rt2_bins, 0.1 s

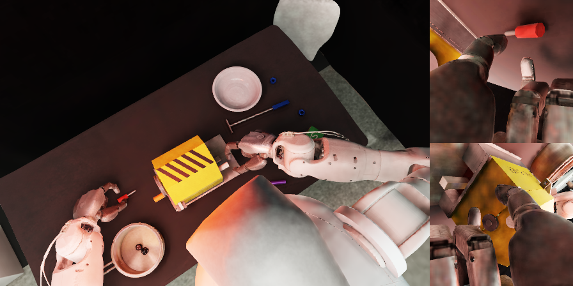R 309 -122 108, 3 60 -80, -96 23 14, 31, tips -53 -73 197, -50 -112 198, -28 -77 96, -8 -81 89, 10 -88 81. L 456 226 41, -6 -46 -89, 99 6 -10, 28, tips -52 74 195, -51 110 195, -29 79 95, -10 81 92, 9 87 81. Camera 188 45 1038, 22 -17 -96, -61 -79 0

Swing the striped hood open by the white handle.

0 128 129 130 133 135 128 166 128 128 128 128 128 128 128 128 128 128 128 128 128 128 128 128 128 128 128 128 128 177 128 128 128 128 128 128 128 128 128 128 128 128 128 128 128
